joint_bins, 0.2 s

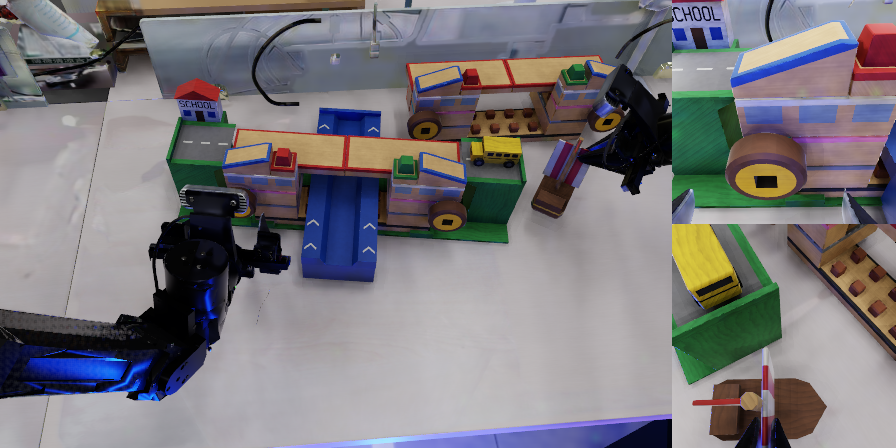R joints -20 129 121 -69 -44 -73, 497 -355 133, 36 59 -72, 85 -53 -2, 3. L joints -33 104 39 49 -27 -5, 426 119 91, 95 -9 -29, -10 -99 -3, 73. Camera -2 0 710, 56 -2 -83, -2 -100 1

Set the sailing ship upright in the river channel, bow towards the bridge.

129 90 77 131 127 118 0 125 117 141 82 124 127 216
